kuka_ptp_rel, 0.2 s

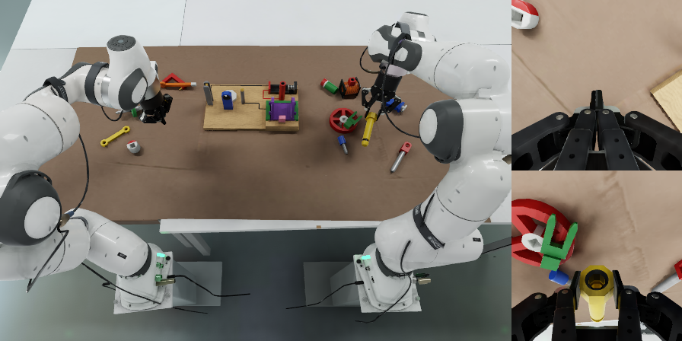R joints -3 13 0 -111 8 99 13, 483 -399 82, -41 17 -89, -33 -94 -3, 37. L joints -32 -20 15 -141 6 123 -65, 429 340 143, 1 -1 -100, 75 -66 1, 1. Camera -179 1 1049, 42 2 -91, 0 -100 -2

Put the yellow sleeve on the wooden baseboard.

R: PTP_REL {A1 1.50, A2 -3.73, A3 1.69, A4 -2.74, A5 -2.30, A6 -1.22, A7 -3.80}
R: GRIP(0.4)
L: PTP_REL {A1 0.00, A2 0.05, A3 0.00, A4 0.00, A5 0.00, A6 0.03, A7 0.00}
L: GRIP(0.0)
